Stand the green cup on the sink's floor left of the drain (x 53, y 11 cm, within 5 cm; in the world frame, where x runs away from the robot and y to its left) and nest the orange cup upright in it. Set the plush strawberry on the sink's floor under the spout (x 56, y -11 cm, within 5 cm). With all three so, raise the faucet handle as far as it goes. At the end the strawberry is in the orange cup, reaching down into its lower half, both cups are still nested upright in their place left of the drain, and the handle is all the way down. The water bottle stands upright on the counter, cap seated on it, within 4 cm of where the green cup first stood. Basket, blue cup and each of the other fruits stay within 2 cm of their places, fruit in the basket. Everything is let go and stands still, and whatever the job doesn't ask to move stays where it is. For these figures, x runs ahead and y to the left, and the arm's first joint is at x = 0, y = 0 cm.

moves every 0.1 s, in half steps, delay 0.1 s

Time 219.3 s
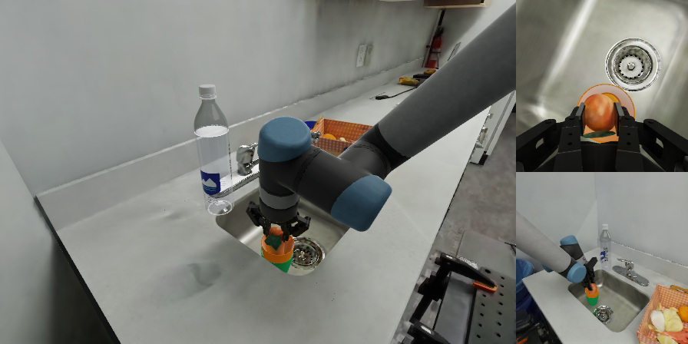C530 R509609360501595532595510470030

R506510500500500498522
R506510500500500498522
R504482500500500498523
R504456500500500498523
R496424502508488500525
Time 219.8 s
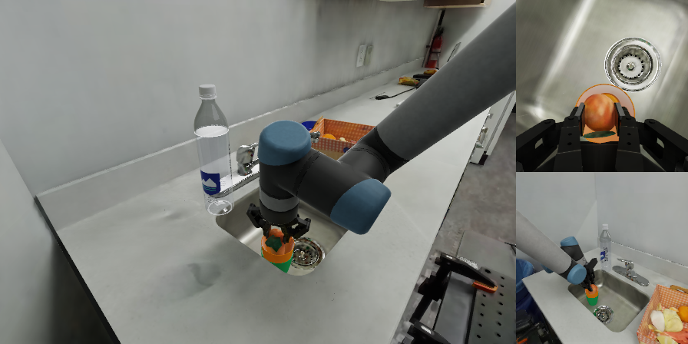C530 R509609360501595532595509470046

R486396505516478501511
R476386507526464504508
R469384508532456504507
R465386508536452506508
R464390506538450506507
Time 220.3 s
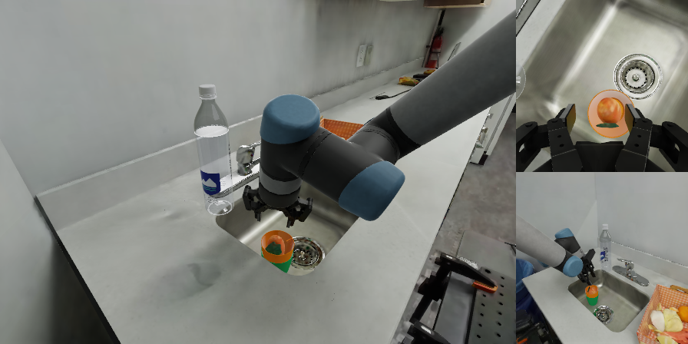C530 R506595361494591542598513486059

R464392506540448506507
R464392506540448504506
R464394506540448504508
R464394506540448504507
R464394506540448504508
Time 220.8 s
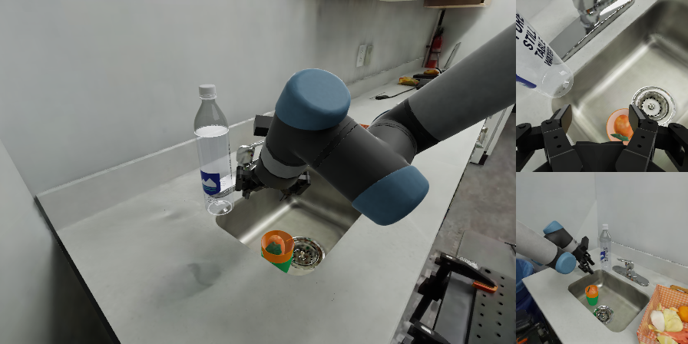C530 R501581362480582554598516513066

R464396506540448506507
R461396508540448506508
R459398510540448506507
R459398516540448506508
R457400519540448504507
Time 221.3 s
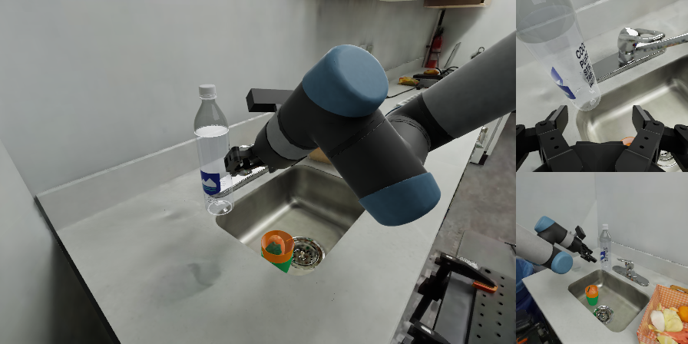C530 R494564363460567562589513544075

R457400521538448504508
R457402521538448504507
R461410522534454504506
R465418520532458506505
R477438515524472503500
